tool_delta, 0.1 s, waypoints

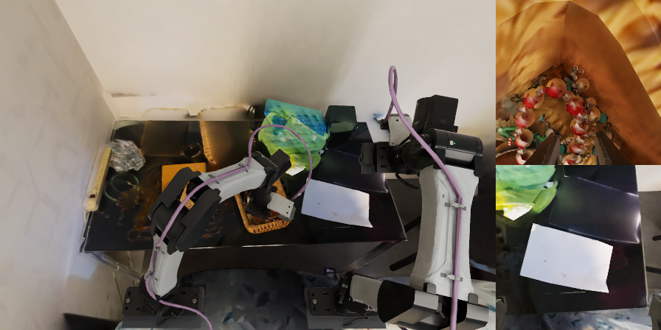R 329 586 369, 2 88 48, 100 -2 0, 90. L 61 848 336, 12 98 -13, -34 -8 -94, 22. Camera 893, 1 86 52, 100 -1 0

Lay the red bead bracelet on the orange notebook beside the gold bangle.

R500500500 L499500503499500499501
